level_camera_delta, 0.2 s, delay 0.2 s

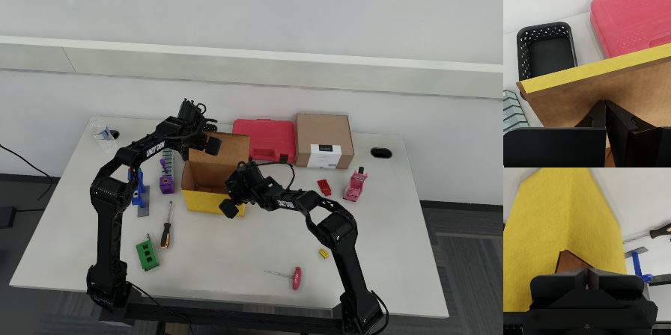R -52 949 518, -58 70 42, -59 0 -81, 0. L -163 878 685, 20 83 53, 93 0 -36, 0. Camera 1136, 2 84 55, 100 -2 0

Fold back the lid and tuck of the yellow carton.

R500503499499500499500 L501505510500501500500
